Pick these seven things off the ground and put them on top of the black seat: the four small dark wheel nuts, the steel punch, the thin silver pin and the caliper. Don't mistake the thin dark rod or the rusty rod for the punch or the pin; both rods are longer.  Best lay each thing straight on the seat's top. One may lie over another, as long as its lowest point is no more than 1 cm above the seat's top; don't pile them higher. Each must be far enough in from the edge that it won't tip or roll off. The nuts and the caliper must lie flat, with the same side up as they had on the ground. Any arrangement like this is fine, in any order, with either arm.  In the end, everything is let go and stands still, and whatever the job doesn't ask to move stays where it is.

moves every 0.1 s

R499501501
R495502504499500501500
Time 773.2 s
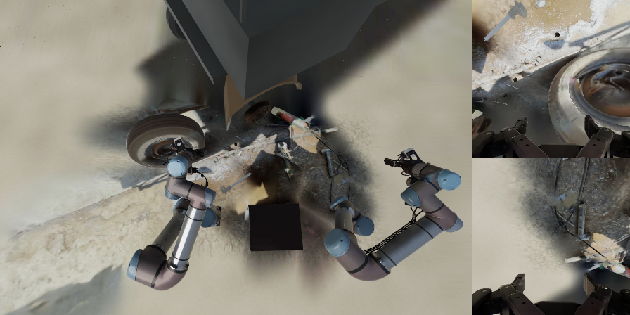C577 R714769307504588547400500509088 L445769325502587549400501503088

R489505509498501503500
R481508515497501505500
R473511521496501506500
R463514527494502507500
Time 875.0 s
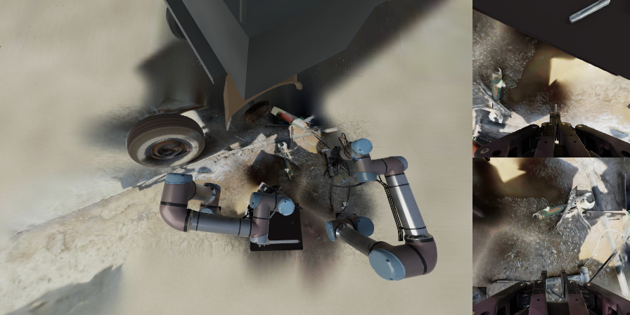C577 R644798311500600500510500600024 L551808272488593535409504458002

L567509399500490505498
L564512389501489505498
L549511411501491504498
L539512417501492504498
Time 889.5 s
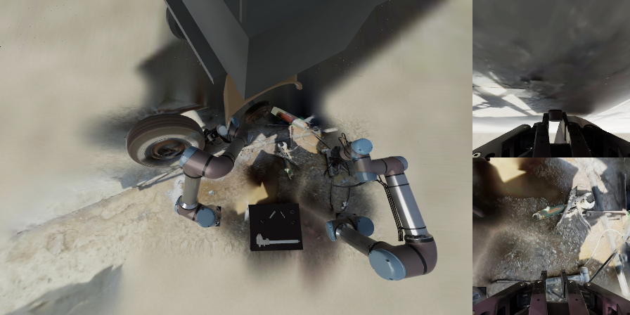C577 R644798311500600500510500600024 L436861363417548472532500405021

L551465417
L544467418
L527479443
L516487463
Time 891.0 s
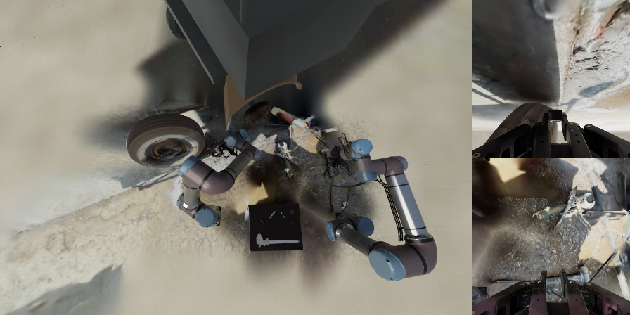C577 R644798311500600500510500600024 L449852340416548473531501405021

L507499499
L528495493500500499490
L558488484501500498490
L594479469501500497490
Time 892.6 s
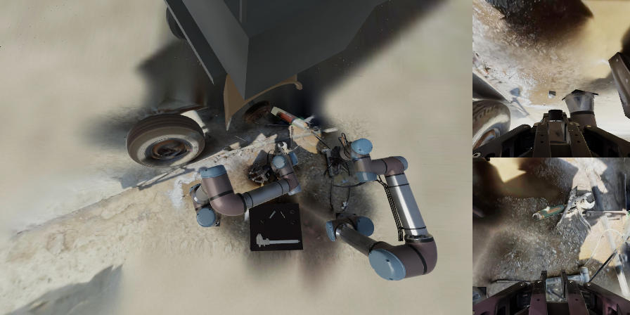C577 R644798311500600500510500600024 L524826288420553472532499405021

L555450391499499502490
L539461416
L539453399499499503490
L534450392499499503490
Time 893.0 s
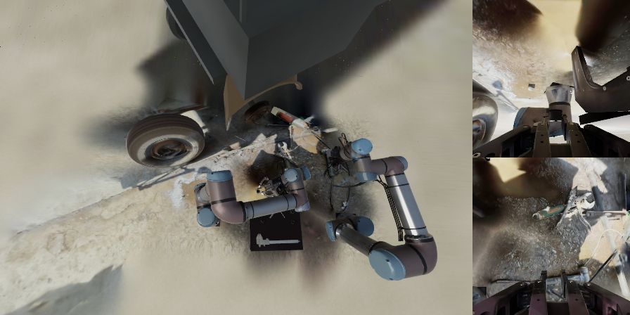C577 R644798311500600500510500600024 L535815265419551471533499406021

L528450393500499504490
L520458410500499503490
L511470438
L505481462
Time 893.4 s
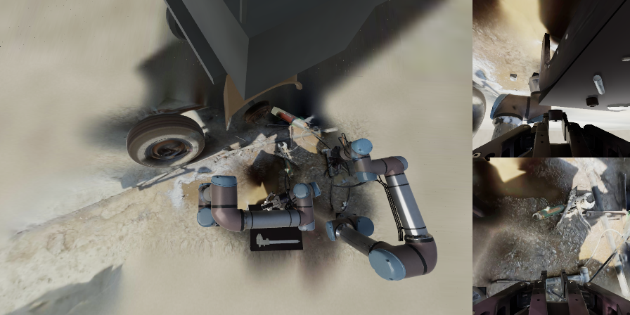C577 R644798311500600500510500600024 L540805243418549471534500406021

L502489480
L500494490
L500497496
hold
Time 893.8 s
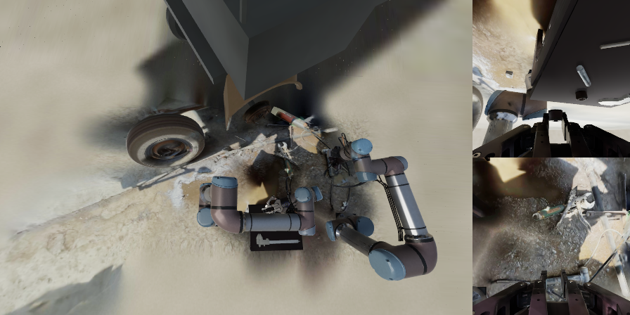C577 R644798311500600500510500600024 L541803239418548470534500406021

L500501502
L500502503
L500502504
L500502503
L500502503
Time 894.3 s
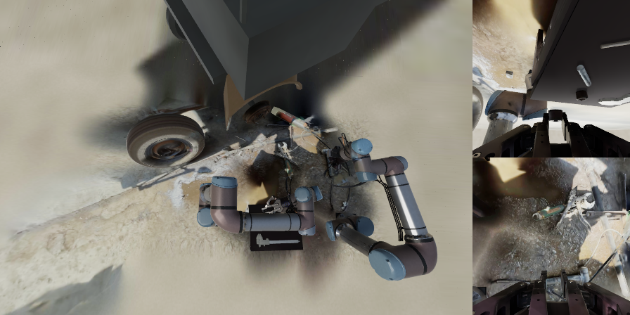C577 R644798311500600500510500600024 L541803239418549470534500406021

hold
hold
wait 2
L496504497
L491508496
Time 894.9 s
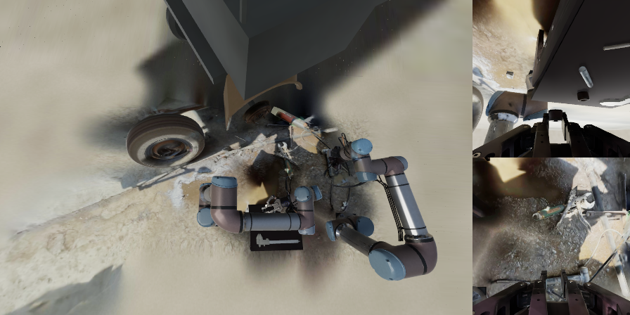C577 R644798311500600500510500600024 L540804240418549470534500406021

L488511494
L485513493
L484513493
L483513493
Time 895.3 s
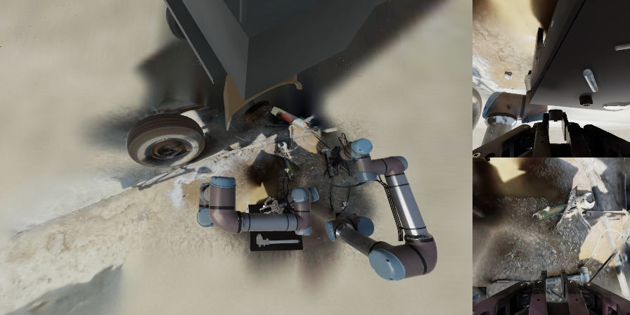C577 R644798311500600500510500600024 L537807238418548470534500406021

L483514493
L483514493
L483514493
L483514493
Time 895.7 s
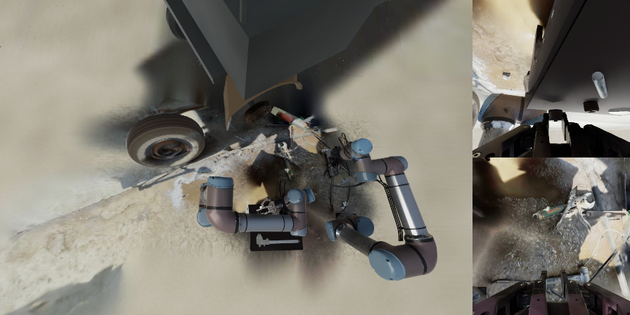C577 R644798311500600500510500600024 L533811237418548470534500406021

L487510495
L491507496
L495503497500500500514
L497501498500500500514
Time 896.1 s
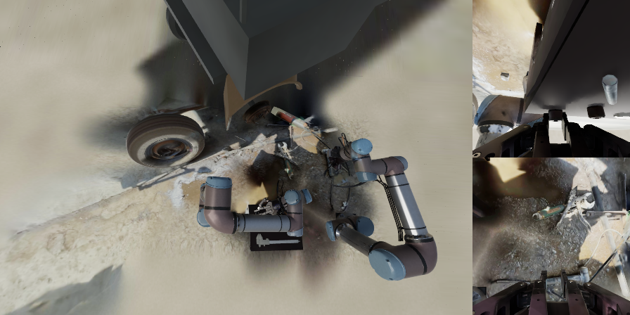C577 R644798311500600500510500600024 L531813236418548470534500406021

L499500499500500500514
L499499499500500500514
L500492499500500499514
L500486500
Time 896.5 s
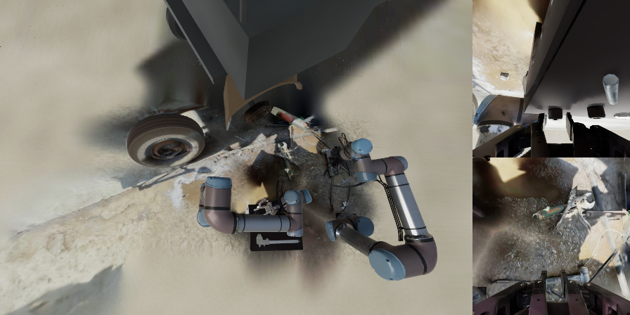C577 R644798311500600500510500600024 L530813236418548470534500406035

L509477503
L519470507
L527465510
L533463513
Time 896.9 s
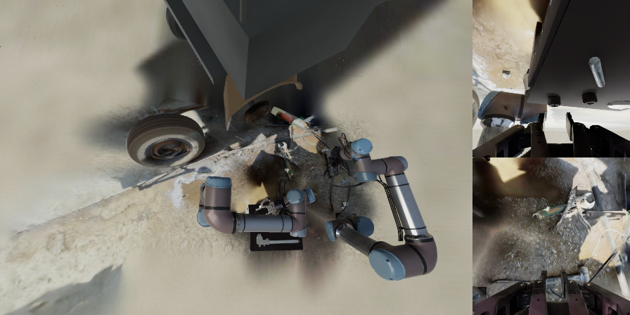C577 R644798311500600500510500600024 L534806237418549470534500406035

L527471511
L519480508
L511489505
L506495503
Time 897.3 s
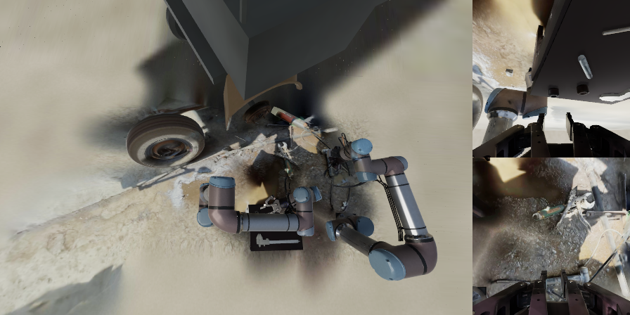C577 R644798311500600500510500600024 L539801239418549470534500406035

L503498502
L502500501
hold
hold
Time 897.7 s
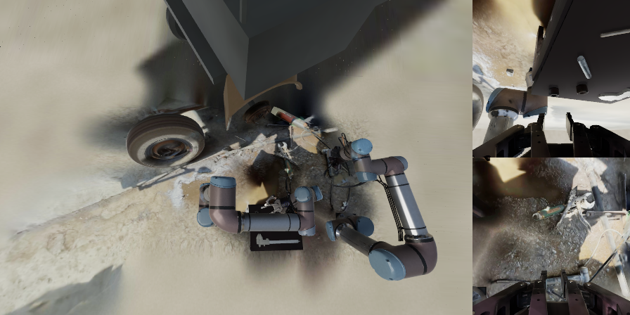C577 R644798311500600500510500600024 L540800239418549470534500406035

hold
hold
hold
hold
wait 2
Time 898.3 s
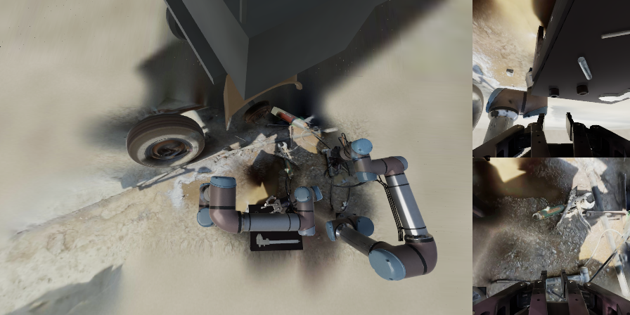C577 R644798311500600500510500600024 L540801239418549470534500406035

hold
hold
hold
hold
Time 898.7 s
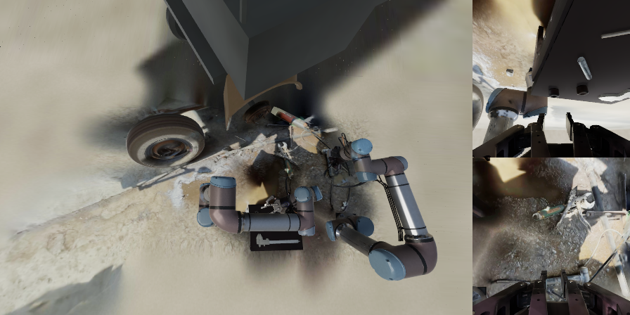C577 R644798311500600500510500600024 L540801239418549470534500406035

hold
hold
hold
hold
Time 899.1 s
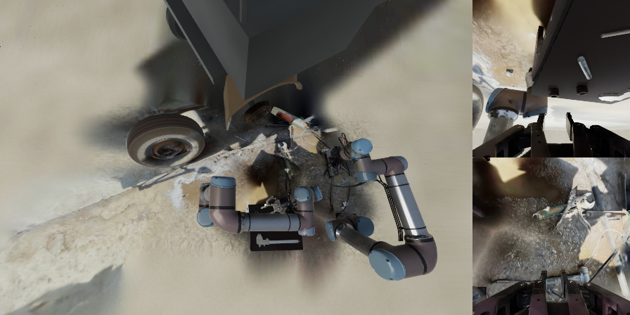C577 R644798311500600500510500600024 L540801239418549470534500406035

done
